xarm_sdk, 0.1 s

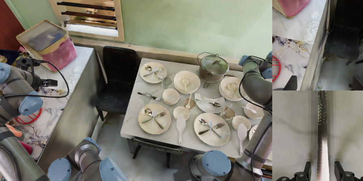R 572 -976 17, -8 -13 -99, 85 -53 0, 42. L 373 439 434, 49 2 -87, 0 -100 -2, 88. Camera -118 -6 1075, 56 -1 -83, -5 -100 -3
right.set_servo_cartesian([571.7, -975.6, 17.4, -179.8, 8.8, 58.3])
right.set_gripper_position(406)
left.set_servo_cartesian([373.5, 438.9, 434.1, -178.6, -29.6, -0.6])
left.set_gripper_position(850)

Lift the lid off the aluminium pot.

right.set_servo_cartesian([575.1, -966.0, 60.0, -180.0, 8.8, 58.3])
right.set_gripper_position(410)
